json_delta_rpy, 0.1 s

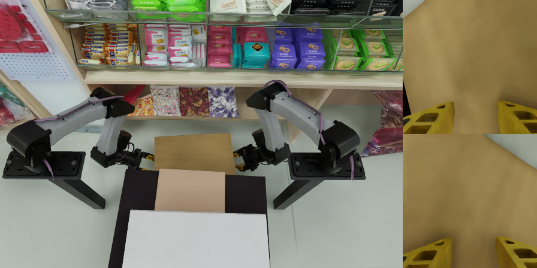R 160 -200 141, 9 68 -73, -82 -37 -44, 36. L 138 162 140, -7 -82 -57, 90 -30 32, 36. Camera -276 -25 1260, 45 -2 -89, 0 -100 2

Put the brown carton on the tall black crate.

{"right": {"position": {"x": -2.7, "y": 2.0, "z": 2.7}, "rotation": {"roll": 1.3, "pitch": 1.3, "yaw": 0.5}, "grip": 0.39}, "left": {"position": {"x": -0.6, "y": 1.9, "z": 0.7}, "rotation": {"roll": 0.3, "pitch": 0.3, "yaw": 0.2}, "grip": 0.39}}
